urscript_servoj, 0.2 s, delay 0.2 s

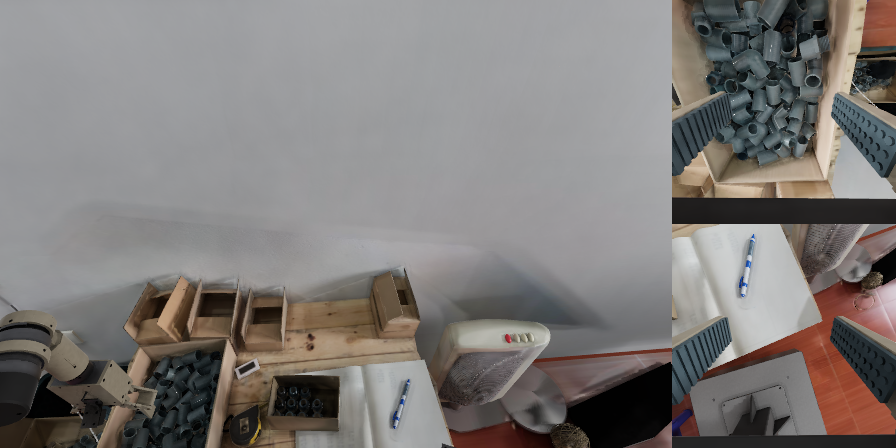R joints 98 -113 28 87 -41 -97 -109, 319 -181 137, 45 -13 -88, -28 -96 0, 76. L joints -124 -52 154 -123 -36 95 108, 389 404 164, 0 0 -100, -5 100 -1, 76. Base. Head 0 42. Camera 169 -1 854, 75 1 -66, 1 -100 0
servoj([1.7181, -1.9730, 0.4833, 1.5100, -0.7184, -1.6984, -1.8998]) # right
rq_move(0) # right
servoj([-2.1570, -0.9104, 2.6946, -2.1392, -0.6291, 1.6650, 1.8824]) # left
rq_move(0) # left
set_base([0.000, 0.000, 0.0000])
set_head([0.0001, 0.7244])

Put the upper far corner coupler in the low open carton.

set_base([0.020, 0.002, -0.0066])
